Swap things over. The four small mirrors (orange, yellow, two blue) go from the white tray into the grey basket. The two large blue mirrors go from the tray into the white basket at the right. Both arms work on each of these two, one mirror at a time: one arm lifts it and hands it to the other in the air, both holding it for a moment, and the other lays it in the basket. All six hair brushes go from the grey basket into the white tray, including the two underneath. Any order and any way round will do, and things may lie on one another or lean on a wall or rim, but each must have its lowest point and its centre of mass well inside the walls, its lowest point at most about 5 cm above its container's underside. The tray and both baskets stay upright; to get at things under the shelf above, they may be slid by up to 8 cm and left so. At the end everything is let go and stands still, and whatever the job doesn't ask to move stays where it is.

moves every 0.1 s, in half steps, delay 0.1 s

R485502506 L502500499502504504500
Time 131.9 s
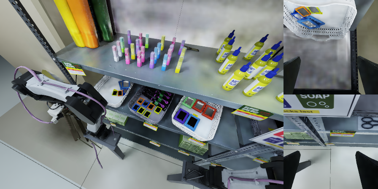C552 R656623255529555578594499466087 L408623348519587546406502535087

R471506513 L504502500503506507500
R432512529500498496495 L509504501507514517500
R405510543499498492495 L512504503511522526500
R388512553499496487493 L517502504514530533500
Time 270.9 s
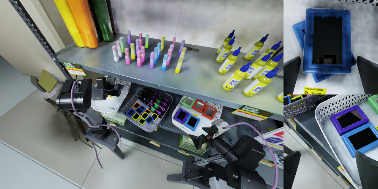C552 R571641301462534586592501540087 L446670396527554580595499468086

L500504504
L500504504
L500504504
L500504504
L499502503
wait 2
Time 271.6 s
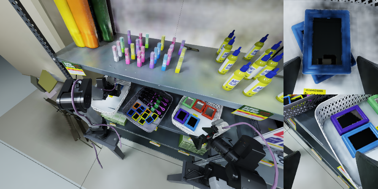C552 R571641301462534586592501540087 L446670396529553580594499467086

hold
hold
hold
hold
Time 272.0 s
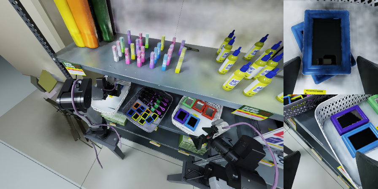C552 R571641301462534586592501540087 L446670396529553579594499466086

hold
hold
hold
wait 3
L498502501500498500460
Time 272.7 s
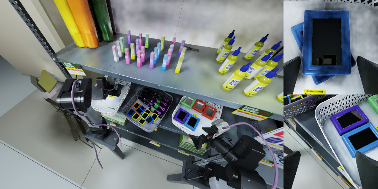C552 R571641301462534586592501540087 L446670397529553579594499466086

L498502501500498500460
L499502498500500500460
L499502498500500500460
L499502498500500500460
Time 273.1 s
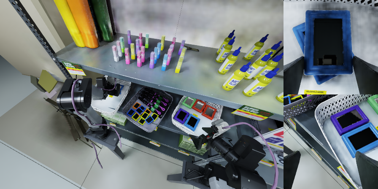C552 R571641301462534586592501540087 L446670397530553579594499466073

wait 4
L499492494
L498482490
L497460482
L495438478
L494432487506500498490
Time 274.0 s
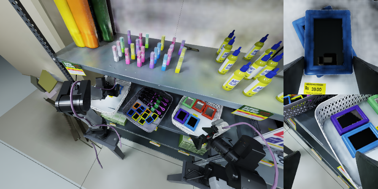C552 R571641301462534586592501540087 L445670393529557577594498466073

L497428503514500498490
L502436514516502497490
L507448517514504498490
L509456516514504496490
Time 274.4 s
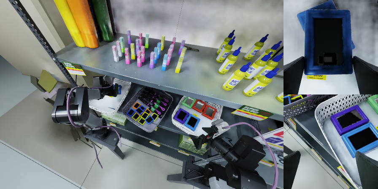C552 R571641301462534586592501540087 L444665390527559576595498468073

L509458516514504496490
L509460516514504496490
L509460516514504496490
L511460515514504496490
L511460515514504496490
L511460515514504496490
L511460515514504496490
L511460515514504496490
L510466513511504495490
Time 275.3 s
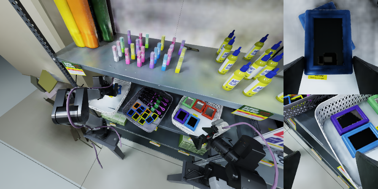C552 R571641301462534586592501540087 L444664391527557577594499467073

L509476511507504497490
L507486506
L504492505
L504492505
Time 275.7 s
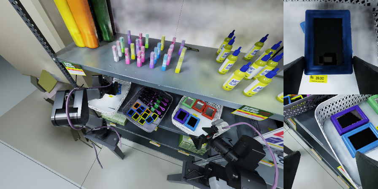C552 R571641301462534586592501540087 L444661392529555579594499466073

L503494503
L503494503
L503494503
L503494503
L503494503
L503496503
L503494503
L503496501
L503496501
L503496501
L503496501
R493498505501496497500 L512488503504500500490
R487496510500492496500 L523478503510502502490
R473494523501484491500 L549456523518504505490
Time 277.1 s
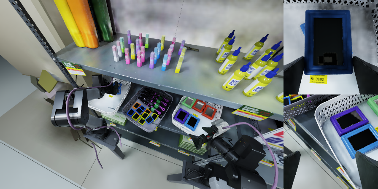C552 R571641301461533586591499542087 L445660392530553579594500465073

R461496532499480487500 L567444539524504509490
R446498541499476483500 L570450557519504509490
R439496546502478480500 L561458570515504509490
R430494550503480477500 L552476550504512509490
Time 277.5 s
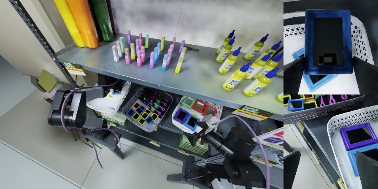C552 R561639306447533578581491558087 L458649399536543583590509457073

R423488555507482475500 L550484520497522508490
R416484558512482473500 L554490488493534509490
R413486557514484472500 L561494469491544508490
R408488555516486471500 L566506452491550508490
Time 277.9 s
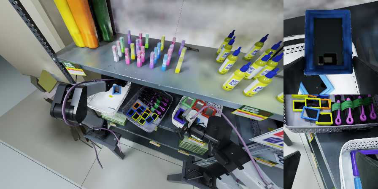C552 R544639313437538568567481572087 L465646402543546578584511447073

R403486557517486473500 L567504447494554507490
R399488554519486474500 L564502442496556506490
R397492553519486474500 L563496440497556503490
R397490549521486478500 L563490438501558502490
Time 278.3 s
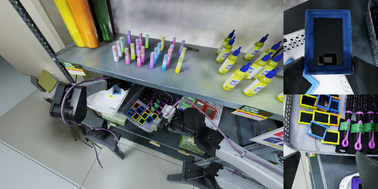C552 R526641320435544562553469579087 L474649393559554561568508427073

R400490545522488480500 L561486439504558500490
R424490535519492483500 L557482441508558499490
R446490527517496488500 L556478439512558497490
R472484521513500494500 L553476436516558497490
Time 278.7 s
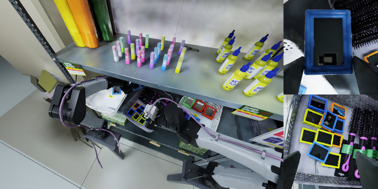C552 R510643326434546559543458580087 L481648384572556542546507411073

R484484513507500497500 L549476431519558498490
R490484511506500499500 L543476429522558499490
R491484508 L539478429523556499490
R491488508 L536482426525556498490
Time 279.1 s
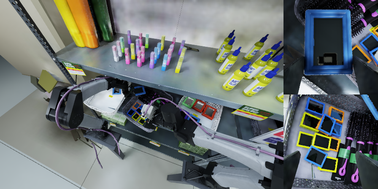C552 R509642327434546560541455579087 L487646373581554524520513403073

R490488507 L532486423525556498490
R490488507 L528494414527554497490
R490488507 L524500409527554497490
R490488507 L517512399525554498490
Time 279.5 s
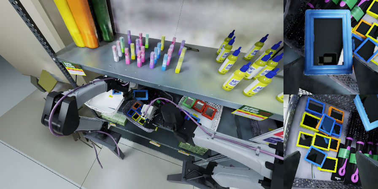C552 R509642327434546560541455579087 L492642362585552509494526404073

R490488507 L513526394520552500490
R493490505 L509528394519550498490
R497494503 L506528397519548498490
L501526417514540498490
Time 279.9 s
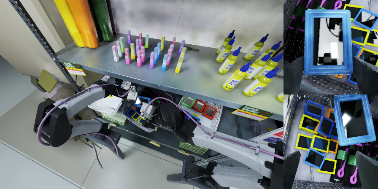C552 R508641328434545561541454579087 L494642347585552494470539413073

L500526435508532499490
L499526457502520499490
L497526468496512502490
L498526475493508503490
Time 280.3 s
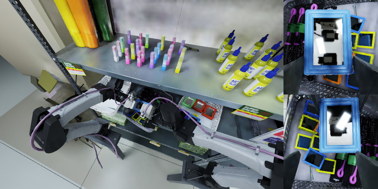C552 R508641328434545561541454579087 L494642340585551487460548422073

L496526476491506504490
L497526477490504502490
L495526478490504502490
L495528478488504503490
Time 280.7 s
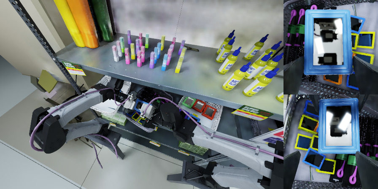C552 R508641328434545561541454579087 L494642340585551487459548423073

L498526479490504502490
L497526477488504503490
L495526478489504505490
L496526480491504504490
L498526479490504502490
L498526479490504502490
L496526480491504504490
L498526479491504504490
L498524479490504502490
L496524480490504502490
L496524480491504504490
L496524480491504504490
L497524482490504502490
L497524482490504502490
L496524480490504502490
L496524480488504503490
L498526479488504503490
L498524479488504503490
L498526479489504505490
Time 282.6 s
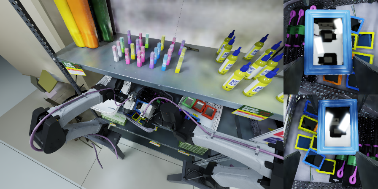C552 R508641328434545561541454578087 L494642339585551486458548423073

L496524480491504504490
R502498510504500498500 L497524482491504504490
R503496518509500496500 L497524482490504502490
R498500527512498497500 L497526482488502503490
R496504532513496499500 L496526480488504503490
R496514532508496499500 L496526480489504505490
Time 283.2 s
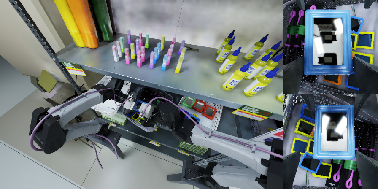C552 R506640330433541562540450577087 L494642339585551486458549423073

R503522532 L496524480491504504490
R506522524 L496524480488504503490
R504516515 L497524482488502503490
R504508509498500501500 L497526482488502503490
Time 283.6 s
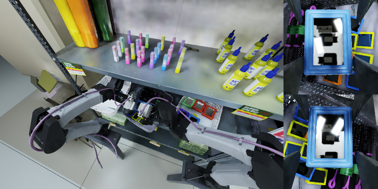C552 R505643334434540563539447575087 L494642339585551486458548423073

R505504507499504503500 L496526480489504505490
R504502505 L496526480489504505490
R506504504 L497524482490504502490
R508506503 L497524482490502502490
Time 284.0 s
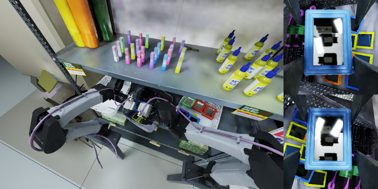C552 R505643335433539563540446575087 L494642339585551486458548423073

R509508505 L497524482488502503490
R511508504 L496526480489504505490
R511506504 L497526482491504504490
R510506502 L497524482490502502490
R508506503 L497526482488502503490
R508506503 L497526482489502505490
R511506504 L497526482489502505490
R511506504 L497526482489502505490
R508506503 L497526482489502505490
R508506503 L495526483489502505490
R511506504 L496522485490502502490
R511506504 L497516488492502501490
